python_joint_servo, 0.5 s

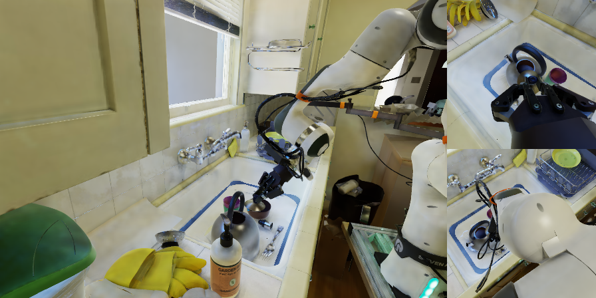R joints -6 2 -21 -151 95 148 40, 446 -155 204, 61 27 -74, 43 -90 3, 27. Camera 416 559 636, 21 -92 -33, -97 -24 3
arm.servo_j([-0.101, 0.037, -0.370, -2.644, 1.659, 2.585, 0.691])
arm.gripper.move(0.027)

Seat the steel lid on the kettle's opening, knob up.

arm.servo_j([0.012, 0.018, -0.264, -2.658, 2.404, 2.823, 0.461])
arm.gripper.move(0.000)
